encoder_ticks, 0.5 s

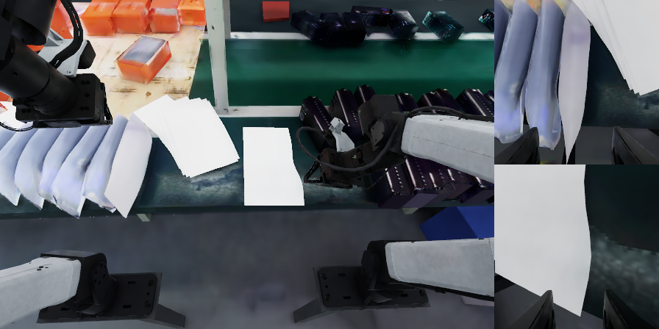R joints -2 74 35 -40 -32 -1, 220 -179 49, 19 52 -83, 9 -85 -52, 35. L joints -7 65 74 -75 -4 -9, 239 244 233, 42 3 -91, 5 -100 0, 49. Camera -83 -3 549, 57 -4 -82, -4 -100 2
2026,2886,2445,1594,1685,2036,35,1971,2785,2891,1195,2000,1949,49

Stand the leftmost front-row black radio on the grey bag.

2022,2753,2620,1348,1888,2104,49,1971,2785,2891,1195,2000,1949,50
